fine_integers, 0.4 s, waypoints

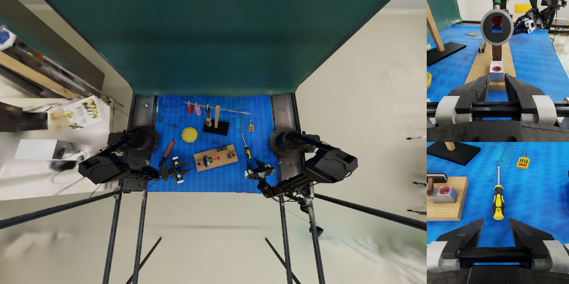R -125 -237 39, 83 23 -51, 27 -96 0, 44. L -160 143 60, 27 -96 -10, -96 -28 0, 20. Camera -158 7 802, 20 0 -98, 1 -100 0
-12450,-23689,3899,-25910,-3588,-14832,4370,-15961,14304,6025,14977,-11248,13486,1985

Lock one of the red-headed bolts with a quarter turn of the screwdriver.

-12025,-23972,3895,-25934,-3492,-14922,4500,-15947,14277,6014,14960,-11267,13491,1917
